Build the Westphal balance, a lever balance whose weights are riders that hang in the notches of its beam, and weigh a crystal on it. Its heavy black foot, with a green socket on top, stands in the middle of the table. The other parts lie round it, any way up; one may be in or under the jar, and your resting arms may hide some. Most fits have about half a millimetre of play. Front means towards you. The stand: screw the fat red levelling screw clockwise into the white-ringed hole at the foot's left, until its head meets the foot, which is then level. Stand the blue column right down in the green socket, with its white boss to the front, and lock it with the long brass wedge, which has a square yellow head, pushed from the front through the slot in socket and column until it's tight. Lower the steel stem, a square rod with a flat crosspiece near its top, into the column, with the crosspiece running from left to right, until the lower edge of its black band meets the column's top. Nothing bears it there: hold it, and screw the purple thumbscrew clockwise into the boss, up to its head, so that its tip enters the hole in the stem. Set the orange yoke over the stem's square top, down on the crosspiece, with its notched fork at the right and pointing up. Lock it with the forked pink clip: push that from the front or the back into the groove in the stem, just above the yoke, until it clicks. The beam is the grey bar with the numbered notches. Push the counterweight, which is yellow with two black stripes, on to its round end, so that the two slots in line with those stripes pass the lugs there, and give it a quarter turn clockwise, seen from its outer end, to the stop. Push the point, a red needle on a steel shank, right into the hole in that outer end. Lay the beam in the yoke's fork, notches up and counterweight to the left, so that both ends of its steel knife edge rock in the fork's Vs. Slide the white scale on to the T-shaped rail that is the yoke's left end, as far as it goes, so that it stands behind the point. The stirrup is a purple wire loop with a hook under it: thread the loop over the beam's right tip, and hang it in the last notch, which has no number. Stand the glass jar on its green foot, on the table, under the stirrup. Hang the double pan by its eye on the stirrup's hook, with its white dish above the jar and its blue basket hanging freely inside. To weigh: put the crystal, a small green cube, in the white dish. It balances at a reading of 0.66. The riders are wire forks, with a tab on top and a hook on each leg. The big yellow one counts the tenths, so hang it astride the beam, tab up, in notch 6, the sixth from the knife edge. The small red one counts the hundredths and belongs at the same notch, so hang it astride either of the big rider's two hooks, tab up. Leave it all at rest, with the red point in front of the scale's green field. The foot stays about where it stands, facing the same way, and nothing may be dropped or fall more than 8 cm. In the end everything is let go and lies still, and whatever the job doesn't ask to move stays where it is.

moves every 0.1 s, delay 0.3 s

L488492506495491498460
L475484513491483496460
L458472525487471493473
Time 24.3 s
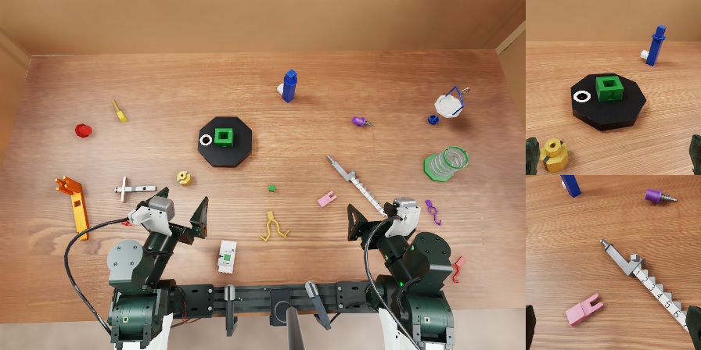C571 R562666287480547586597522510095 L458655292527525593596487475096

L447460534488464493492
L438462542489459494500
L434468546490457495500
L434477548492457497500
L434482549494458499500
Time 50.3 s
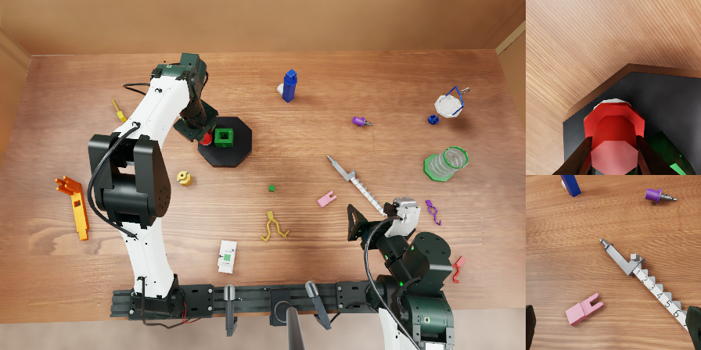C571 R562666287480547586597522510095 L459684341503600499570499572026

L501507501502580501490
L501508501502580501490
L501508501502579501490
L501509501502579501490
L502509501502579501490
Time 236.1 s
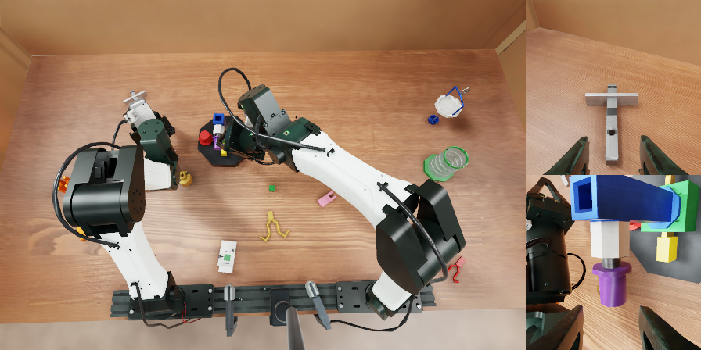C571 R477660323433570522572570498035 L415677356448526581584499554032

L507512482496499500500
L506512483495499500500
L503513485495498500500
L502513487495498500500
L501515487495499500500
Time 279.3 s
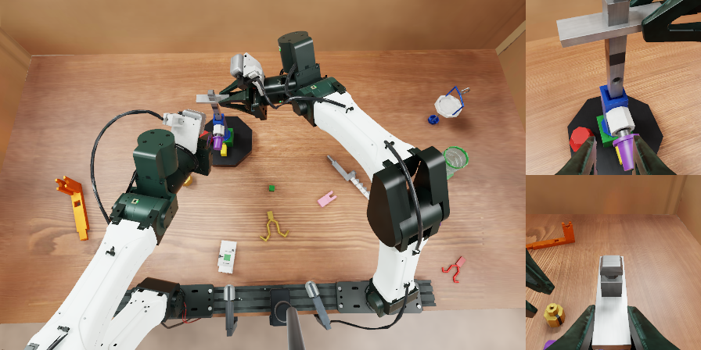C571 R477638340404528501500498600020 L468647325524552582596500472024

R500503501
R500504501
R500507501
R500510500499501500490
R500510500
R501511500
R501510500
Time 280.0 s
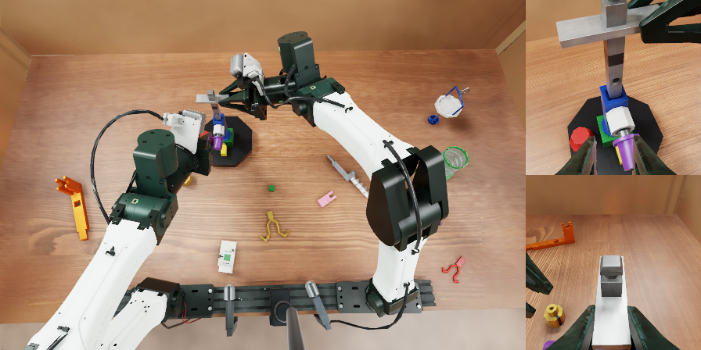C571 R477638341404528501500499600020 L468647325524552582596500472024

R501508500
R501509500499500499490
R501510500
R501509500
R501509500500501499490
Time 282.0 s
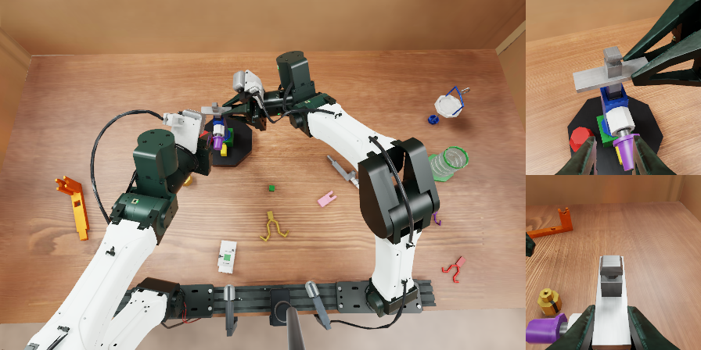C571 R477651341404528501501501600020 L468647325524552582596500472024

R500495501
R500495501
R500495501
R500495501
R500495501
R500495501
R500495501
R500495501
R500495501
R500495501
R500495501
R500496501
R500496501
R500496501
R500496501
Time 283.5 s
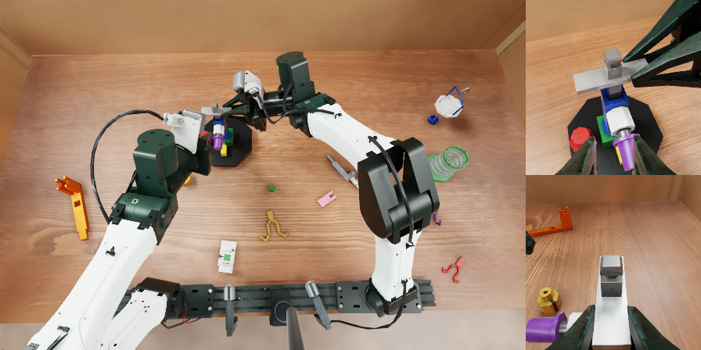C571 R477652341404528501501501600020 L468647325524552582596500472024

R500496501
R500496501
R500496501
R500496501
R500496501
R500496501
R500496501
R500497501
R500497500
R500497501
R500497501
R500497501 L502506497502495491516
R500497501 L504512495505491482516
R500497501 L505529487505485470509
R500497500 L504542480503481462500
R500497500 L503546478502478456500
R500497500 L499551479500476454500
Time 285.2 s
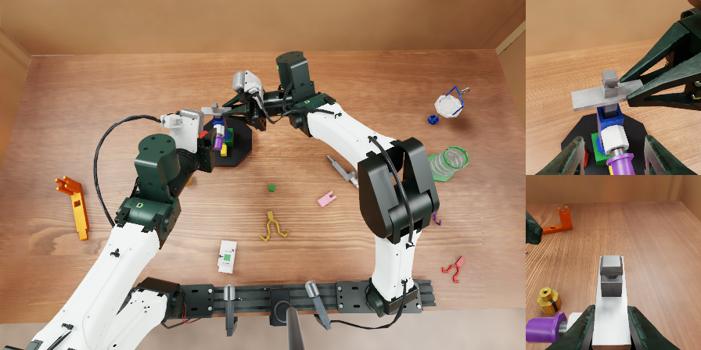C571 R477652341404528501501501600020 L470645326526540588596492475039

R500497501 L495553482497477458500
R500497500 L490550484495478464500
R500497500 L486537489493483477500
R500497500 L484526492492488488500
R500497500 L486512494495492494500
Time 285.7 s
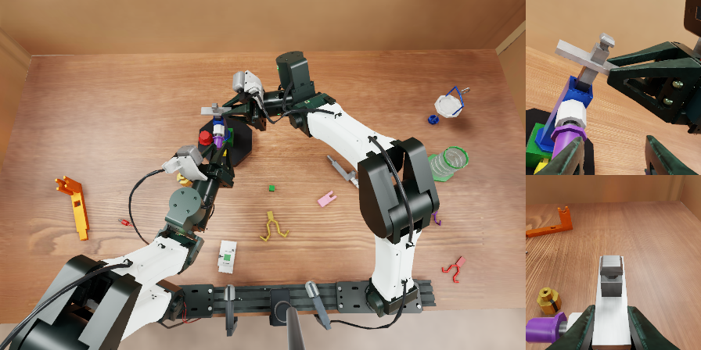C571 R477652341404528501501501600020 L476654321522509597581443487039

R500497500 L491508494497496498500
R500497500 L493508494498498500500
R500497500 L494508493
R500497500 L495510493497499501500
R500497500 L495512493496499502500
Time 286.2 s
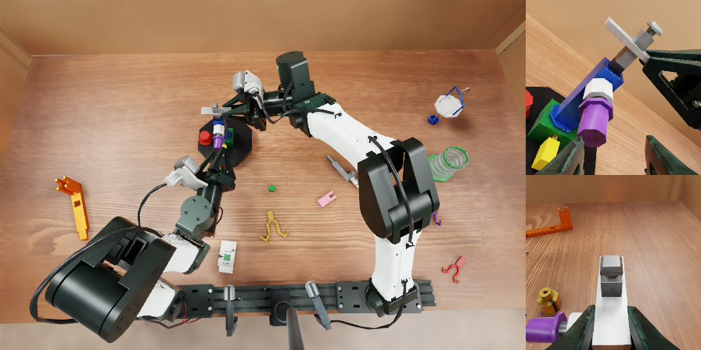C571 R477652341404528501501501600020 L474660320512510599572431498039

R500497500 L495511494496499502500
R500497500 L495511494496499502500
R500498500 L496511493496500502500
R500498500 L496510494497500502500
R500498500 L496510494497500502500
R500498500 L496511494496500502500
R500498500 L496510494496500502500
R500498500 L496510493497500501500
R500498500 L496509494497500501500
R500498500 L496509494497500501500
R500498500 L496510494497500502500
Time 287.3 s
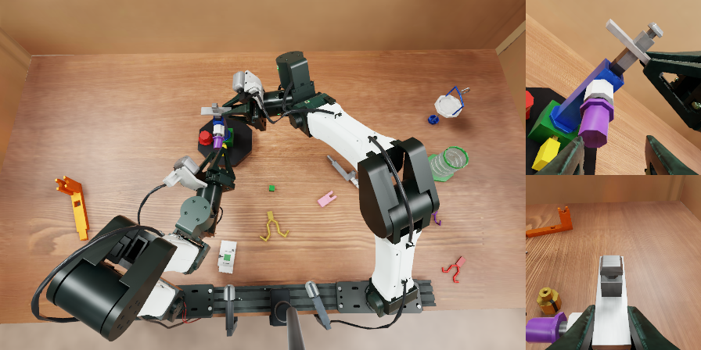C571 R477652341404528501501501600020 L473660320512510599572431498039

R500498500 L496510494497500502500
R500498500 L496510494497500502500
L496510494497500502500
L496510494497500502500
L496510494496500502500
L496510493497500502500
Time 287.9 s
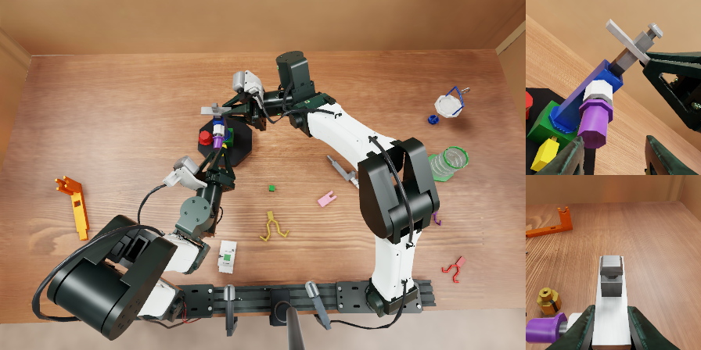C571 R477651341404528501501500600020 L473660320512509599572430498039

L496509494497500502500
L496508494497500502500
L496509494497500502500
L496509494497500502500
L496509494497500502500
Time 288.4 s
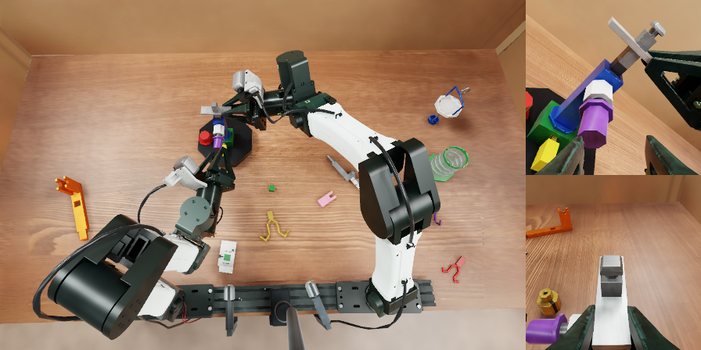C571 R477651341404528501501500600020 L473660320512509599572430498039

L496509494497500502500
L497506496498500501500
L499503498
L499502498
L499501498
L499497499
L499498499
L499498499
L499498499
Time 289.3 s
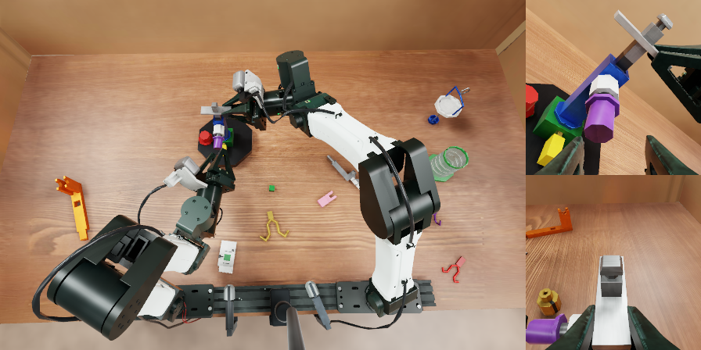C571 R477651341404528501501500600020 L473661320512512599572431500039

L499498499
L499498499
L499498499
L499498499
L499498499
hold
hold
L499501499
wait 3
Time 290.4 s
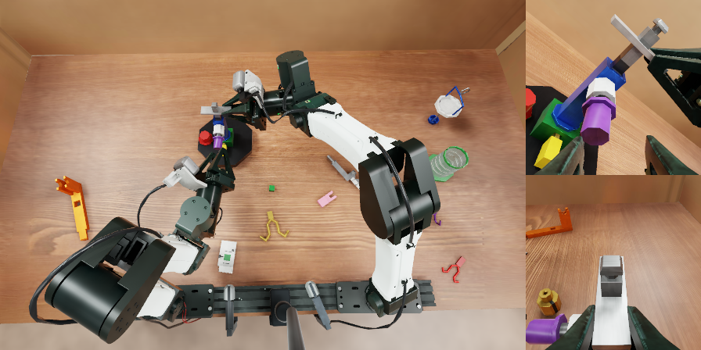C571 R477651341404528501501500600020 L473660320512511599572431499039

L499502499
hold
L499502499
hold
L499502499
L500502499
hold
L499502499
L499503498
L498505497
L497506496
L497508496498500501500
L498510497497500502500
L499507498
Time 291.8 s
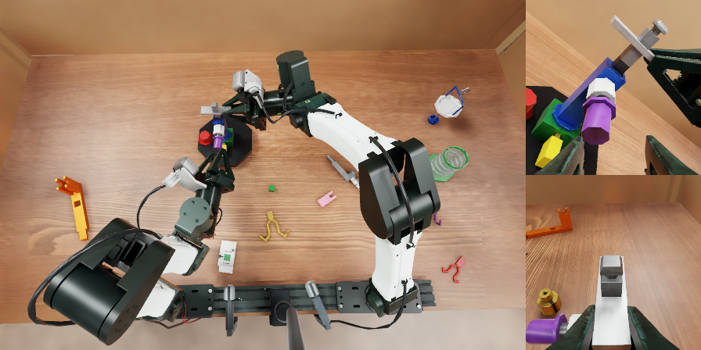C571 R477651341404528501501500600020 L473660319512510599572430499039

L500507499
L499506499
L499506499
L499506499
L500506499
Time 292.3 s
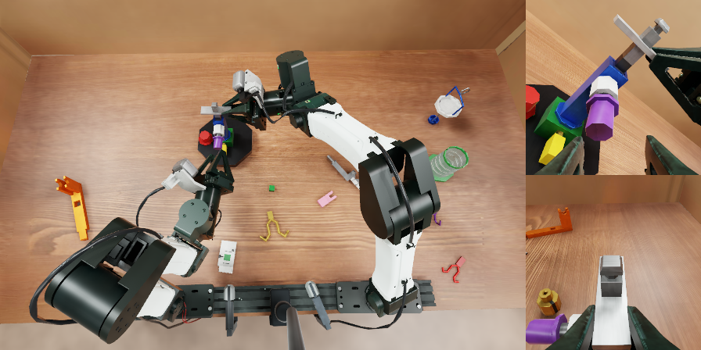C571 R477651341404528501501500600020 L472661319512511599572431499039

L499506499
L499506499
L499506499
L500505499
L500506499
L500505499
L499505499
L499505499
L499505499
L500505500
L500505500
L500505500
L500505500
L500505500
L500505500
L500503500
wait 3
L499502505
L498504511500500499500
L500504515
L502498518
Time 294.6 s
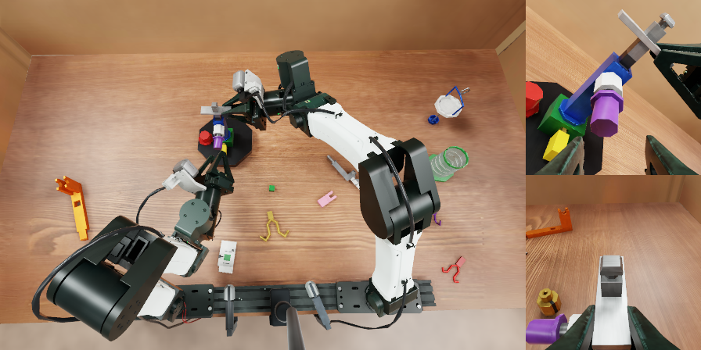C571 R477651341404528501501500600020 L472662318512512599573431500039

L504493514503501497500
L504492513503501498500
L504493513503501498500
L504494513503501498500
L504495513
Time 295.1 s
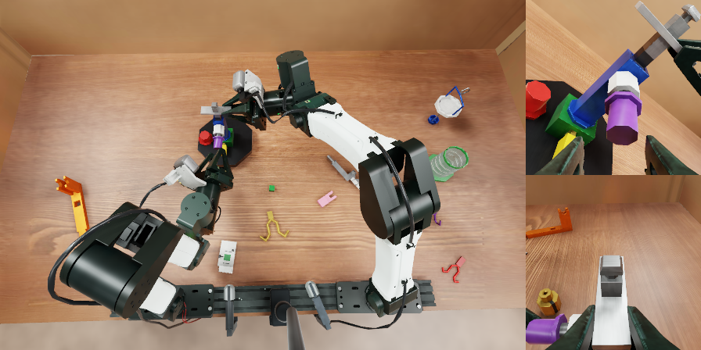C571 R477651341404528501501500600020 L471665322511515598573432502039

L504494513502501498500
L504493514503501498500
L503495511
L502496508
L502494506
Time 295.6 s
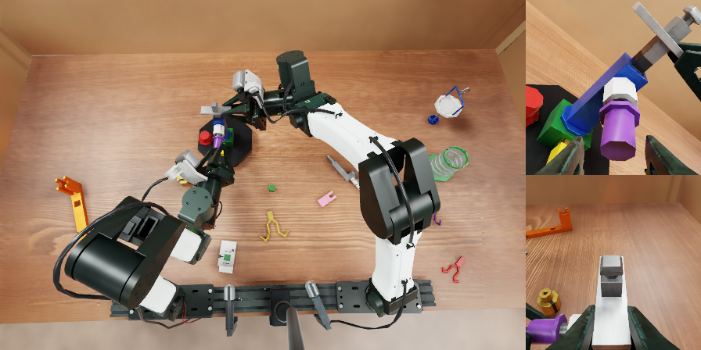C571 R477651341404528501501500600020 L472665325511513598572431501039

L502493506
L502494506
L502493506
L502493506
L502493506
L502493506
L502493506
L502493506
L502493506
L502495505
L501497503
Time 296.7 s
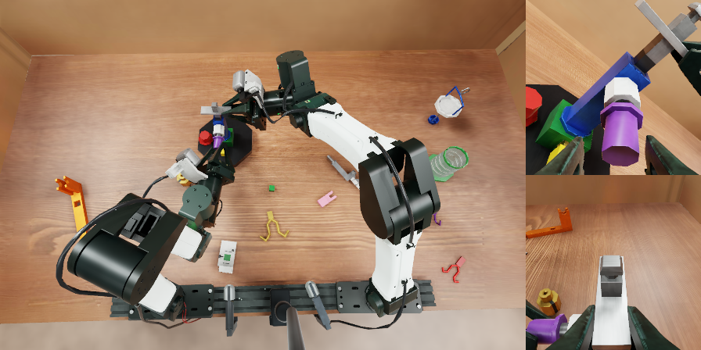C571 R477651341404528501501500600020 L472665326511514598572431501039

hold
hold
L500499501500500500470
L500499501500500500470
L500499501500500500485
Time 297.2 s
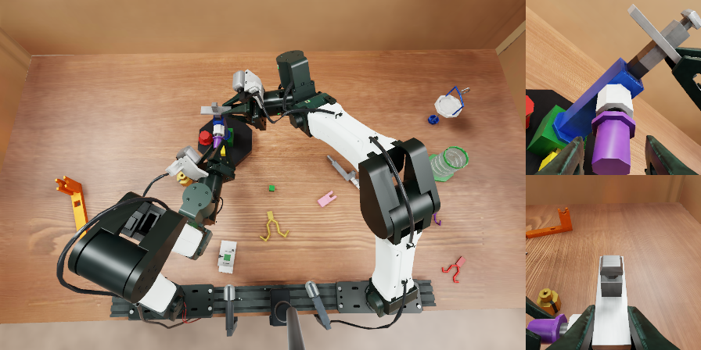C571 R477651341404528501501500600020 L473664327512512599572431500039

L500499500500500500490
L500499500500500500490
L500499500500500500490
hold
hold
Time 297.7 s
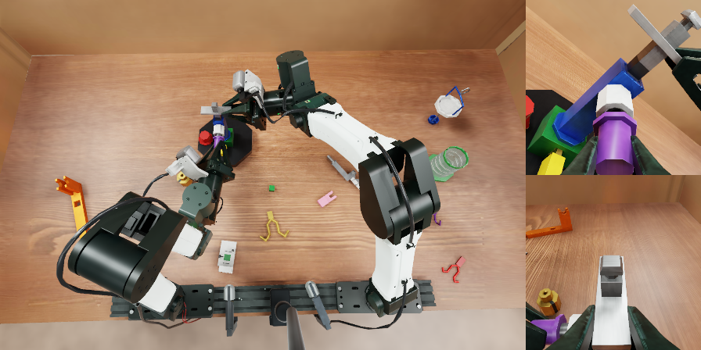C571 R477651341404528501501500600020 L473664327512512599572431500020

hold
hold
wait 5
L500499500501500508490
L500499502501500516490
L500499504501500524490
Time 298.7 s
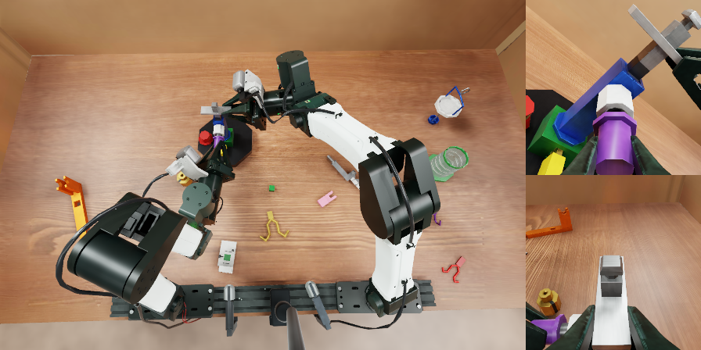C571 R477651341404528501501500600020 L473664327512512599572431500020

L500498504501499528490
L500498503502499530490
L499498502502498531490
L499498502502498531490
L499498501502498532490
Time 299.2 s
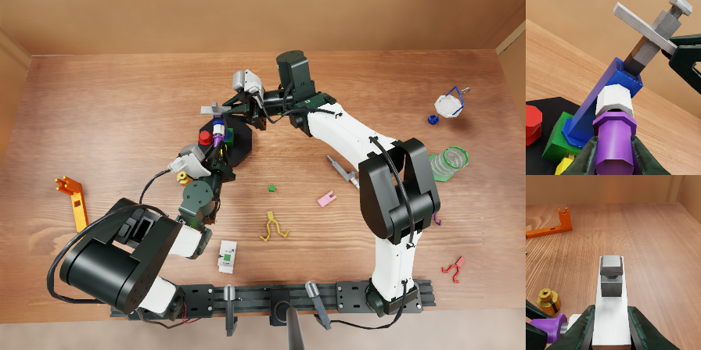C571 R477651341404528501501500600020 L473664327510515598584446499020

L499498501503499532490
L499498501502499532490
L499498501502499532490
L499498501502498531490
L499498501502498532490
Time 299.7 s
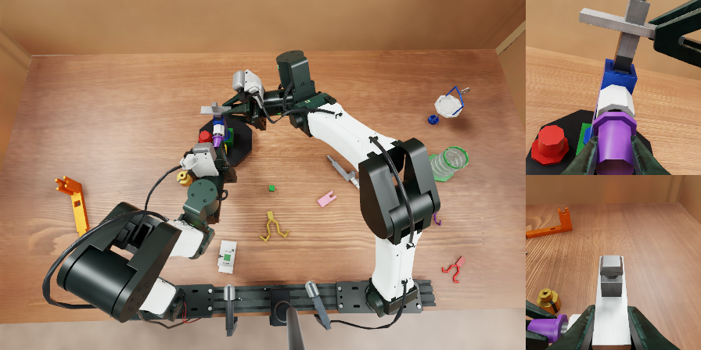C571 R477651341404528501501500600020 L472664327505517598598480499020

L499498503502498532490
L500498504502498532490
L500498505502498531490
L500498504502498531490
L500498503502499531490
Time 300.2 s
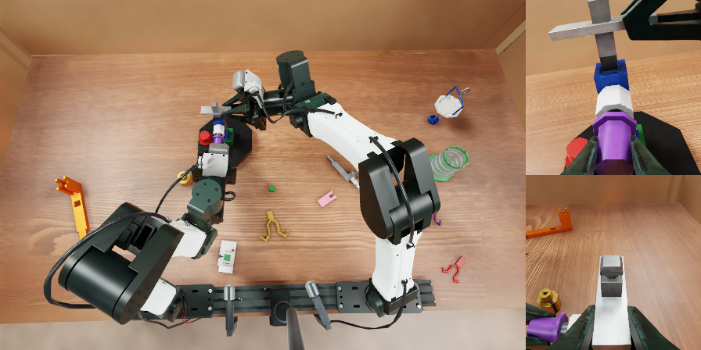C571 R477651341404528501501500600020 L472664327499517599599516498020

L500498503502499531490
L500498502502499531490
L501498502502498531490
L501498502502498531490
L501498502502498531490
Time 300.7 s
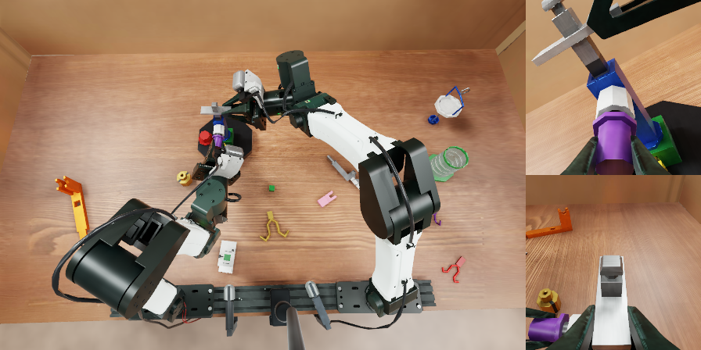C571 R477651341404528501501500600020 L472664328494514599586551498020

L501498502502498531490
L501498502502498531490
L501498502502498531490
L501498502501499525490
L502498502501499519490
